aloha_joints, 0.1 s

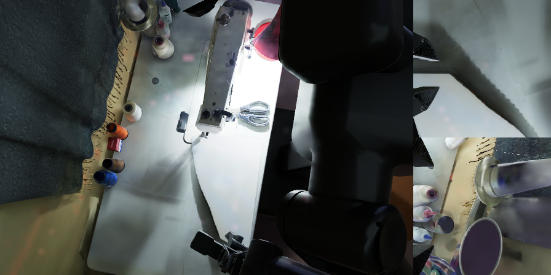R joints 31 -9 -22 -129 -1 36 37, 370 -322 258, 77 25 -59, 30 -95 -1, 103. L joints 50 26 12 -129 2 66 -23, 92 368 92, 11 -3 -99, -30 -95 0, 39. Camera 185 208 1141, 3 -15 -99, -98 -20 0
[0.865, 0.460, 0.216, -2.256, 0.037, 1.150, -0.393, 0.38, 0.541, -0.165, -0.387, -2.248, -0.020, 0.636, 0.645, 1.00]

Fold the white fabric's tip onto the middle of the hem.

[0.833, 0.481, 0.176, -2.229, 0.027, 1.202, -0.385, 0.29, 0.541, -0.165, -0.387, -2.248, -0.020, 0.636, 0.645, 1.00]
